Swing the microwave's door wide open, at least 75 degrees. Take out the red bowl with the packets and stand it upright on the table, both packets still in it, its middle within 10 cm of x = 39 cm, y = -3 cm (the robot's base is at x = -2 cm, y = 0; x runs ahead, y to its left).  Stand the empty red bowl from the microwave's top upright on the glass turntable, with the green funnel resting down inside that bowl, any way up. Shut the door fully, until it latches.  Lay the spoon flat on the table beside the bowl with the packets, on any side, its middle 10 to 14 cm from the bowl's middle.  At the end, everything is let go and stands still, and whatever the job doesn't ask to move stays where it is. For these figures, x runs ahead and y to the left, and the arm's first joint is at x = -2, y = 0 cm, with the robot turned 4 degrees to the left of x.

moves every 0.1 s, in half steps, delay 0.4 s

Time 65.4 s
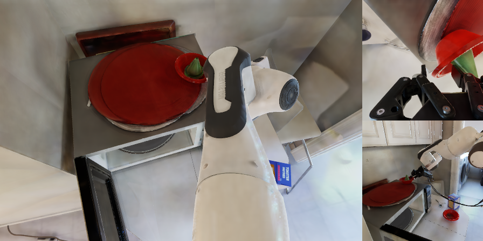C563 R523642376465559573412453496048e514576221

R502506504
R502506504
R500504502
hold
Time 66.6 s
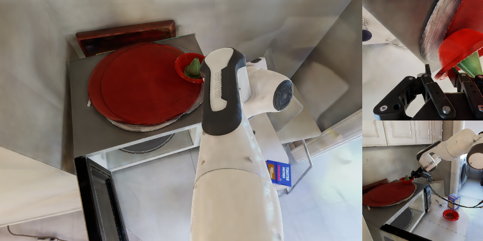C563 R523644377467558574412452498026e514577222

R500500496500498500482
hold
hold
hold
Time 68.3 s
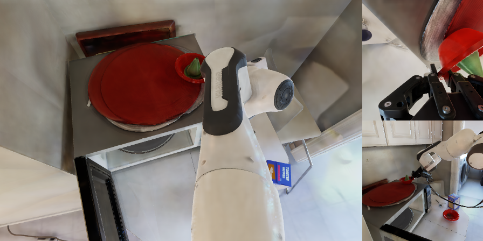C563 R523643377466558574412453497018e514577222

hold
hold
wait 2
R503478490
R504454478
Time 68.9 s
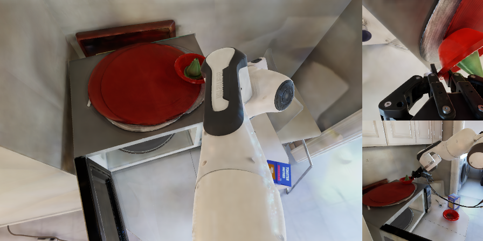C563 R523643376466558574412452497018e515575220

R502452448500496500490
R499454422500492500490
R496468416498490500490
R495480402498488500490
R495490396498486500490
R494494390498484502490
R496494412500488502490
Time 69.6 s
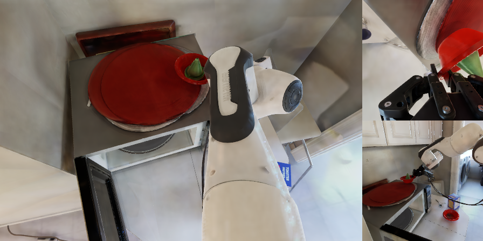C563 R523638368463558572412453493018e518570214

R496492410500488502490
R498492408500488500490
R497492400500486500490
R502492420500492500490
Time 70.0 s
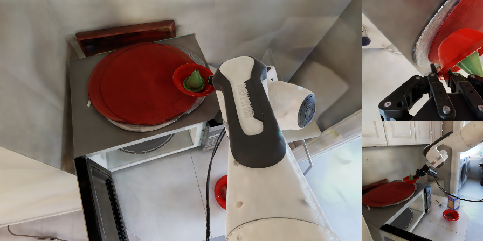C563 R522638357458559569413453488018e523564205

R504490418500492500490
R506492413500492500490
R505494405502490500490
R507494425502494500490
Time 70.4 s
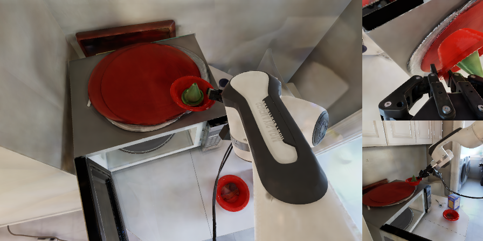C563 R520637344452559565414452480018e530559196

R506492421502494500490
R506492417502492500490
R504494410502490500490
R507492429e551500430
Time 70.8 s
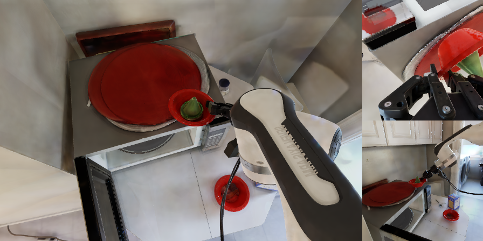C563 R519637332448559562416452474018e539556186

R509498427500496502490e547504431
R509506423500496500490
R506518415500494498490
R509514435
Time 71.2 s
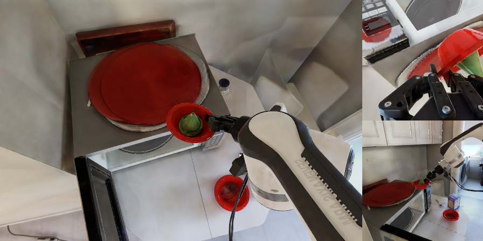C563 R517637320443559557418452467018e548555176

R504528444500498500490
R500544450500500500490
R494562448500500498490
R500552466
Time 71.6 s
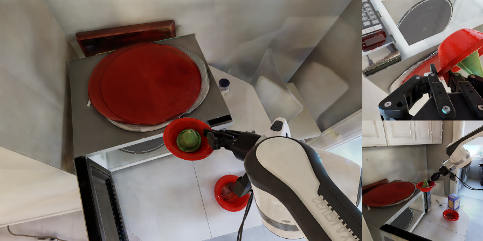C563 R515639308439558554421452462018e553556167

R494558478500506500490
R489564491500508500490
R484580495500510500490
R494568502498510500490
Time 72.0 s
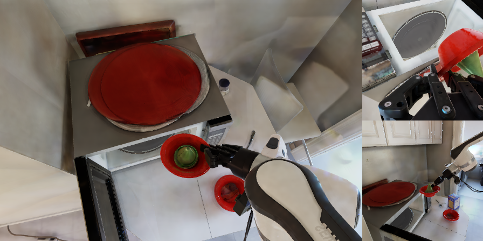C563 R512647298437559550423453458018e557557162

R497578508498510498490
R499584512498510496490
R495596512498512496490
R503582516496512494490
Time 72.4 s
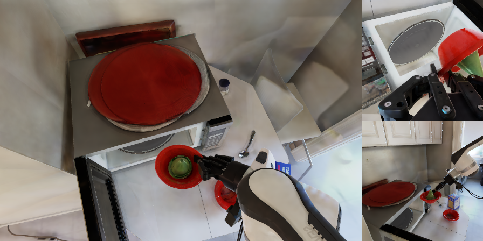C563 R507654294435557551424452457018e558557164

R501586514495510492490
R499588516496510494490
R493596515498508496490
R501580518498508494490
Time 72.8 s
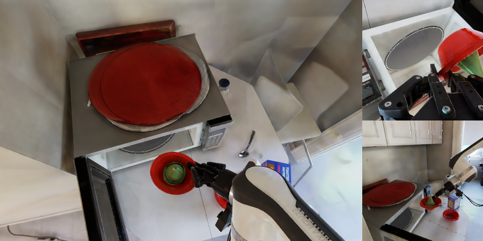C563 R503664291435556551424451457018e556556171

R499586520497508492490
R496588522498510494490
R490596525498510494490
R500582528498510494490
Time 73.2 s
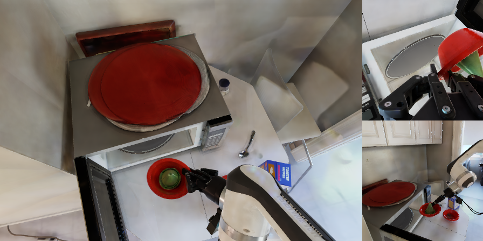C563 R498675289435556551424451457018e548556178

R497582548497516492490
R493578569499520492490
R484580583499524492490
R481570600497528490490
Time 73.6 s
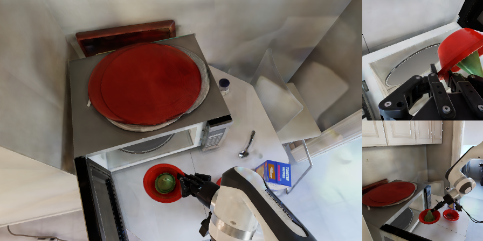C563 R493687287435556551424450459018e535556187

R482560614497530490490e373558575
R483546626497532492490e387560568
R495534607498528494490
R504528610496532494490
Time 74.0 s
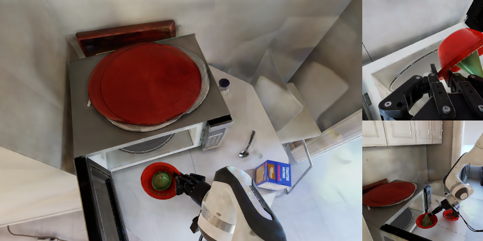C563 R490694292439556556421450465018e523559194

R506524614496534494490
R503518624496538494490
R503518602496532496490
R499520604494532496490
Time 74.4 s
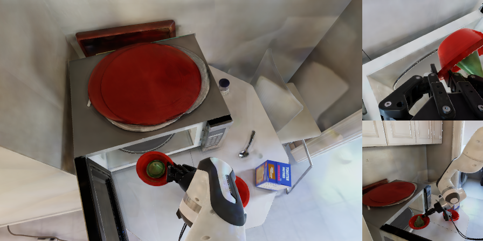C563 R484697304445556562418451471018e511565201

R498522608494534496490
R496520615496536496490
R497520600496532496490
R500530590496528496490
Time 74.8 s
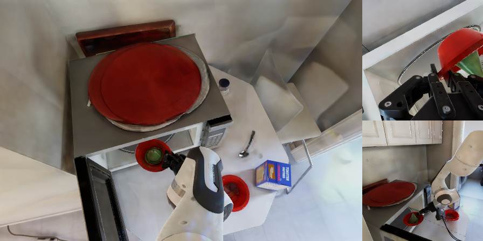C563 R482697316453556568415452481018e504569205

R503536578496524498490
R505536572496522498490
R509534566496520498490e446564530
R510530559496518498490e450560524
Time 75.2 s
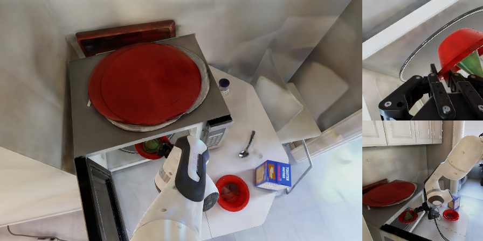C563 R478698328461557572413452491018e497576209

R510524553498518498490
R511520547498516496490
R509516545500516496490
R507514544500516496490
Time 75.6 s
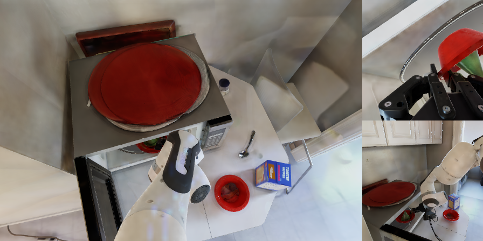C563 R477701333464558573413451495018e493580211

R507512542500514498490
R509510535500514498490
R512508531500512498490e466534502
R514506527500512498490e470530500
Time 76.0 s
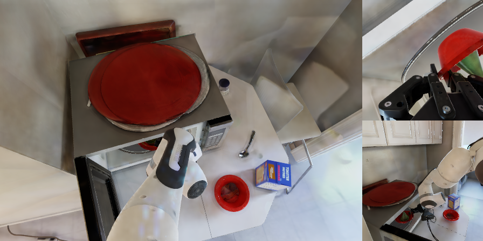C563 R477704336466558574412452497018e490584213

R514504525500512498490
R510502523500510498490
R510502523500510498490
R509502519500508498490
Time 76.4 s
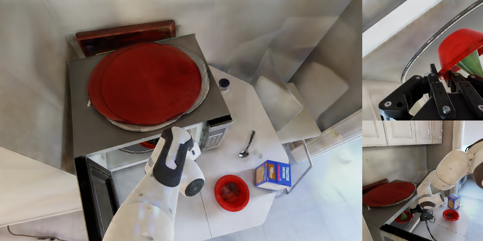C563 R477705338467558574412452498018e489586214

R505504514500506498490
R503504508
R502504502
R504504498
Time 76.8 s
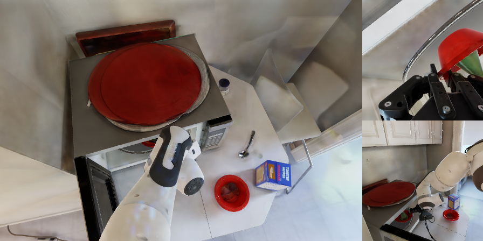C563 R478704340469558575412452501018e487588214

R506504496
R506504496
R506504496
R506504496
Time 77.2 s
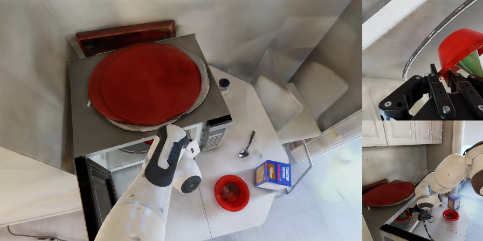C563 R477704341470558576412452502018e485589214

R506504496
R506504496
R504504496
R504502496498500500522
R504502496498500500522
R504502496498500500522
R496496500500498500514
R488490503502498502505
R486488503
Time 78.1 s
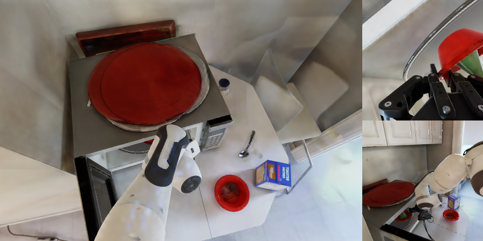C563 R479705341471559576412453503025e485590214

R488488503
R488488505
R490490505
R494492502
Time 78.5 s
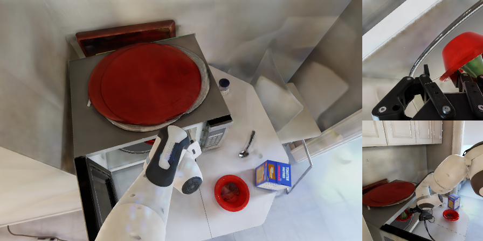C563 R479706340472559575412453504040e485590214

R496494500
R498496498
R508480473
R518464449498498500500
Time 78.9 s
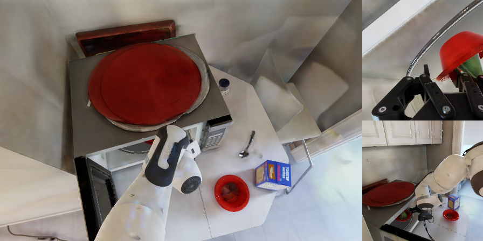C563 R478705341471559576412453503040e485590214

R525454422494492500500
R527448402490484499500
R525450398486480499500
R524454390484478499500
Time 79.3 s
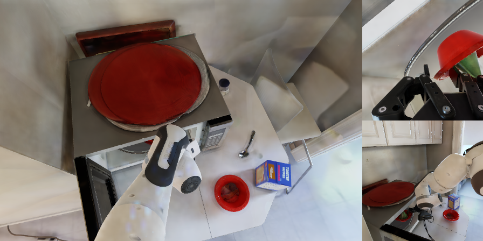C563 R478704340471559576412453502040e487587213

R522458386482476501500e584412442
R520462382478476502500
R513472403480482503500
R511472403480484501500
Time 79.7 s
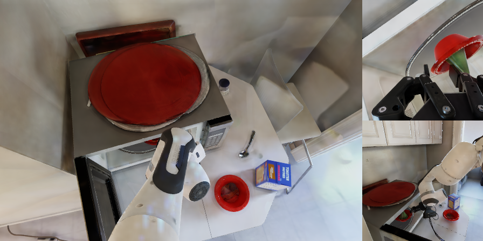C563 R482697327465563569411456496040e496576207

R511472399480484499500
R512470391478482498500
R511474407480486499500
R503470406482486499500
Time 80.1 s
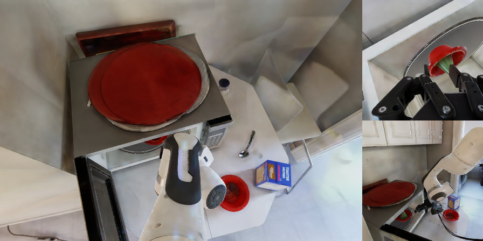C563 R483692316458568560411455489040e505567201

R499468402482486497500
R495464394480484495500
R494470410482490497500
R488466413484492497500
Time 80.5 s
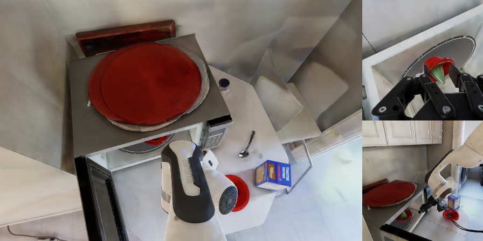C563 R484688305453573550412456482040e516561195

R484466411486492495500
R477464403485490493500
R480470419488494495500
R478468419488494495500
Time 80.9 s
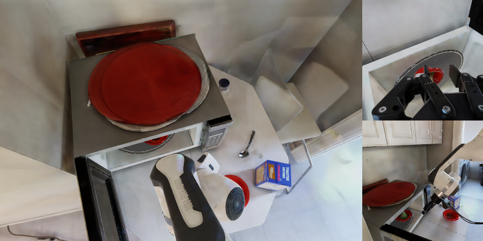C563 R482682294451577540413457476040e528557187

R480466419487494493500
R480464415487494491500
R485476427488496495500
R483476423486496495500
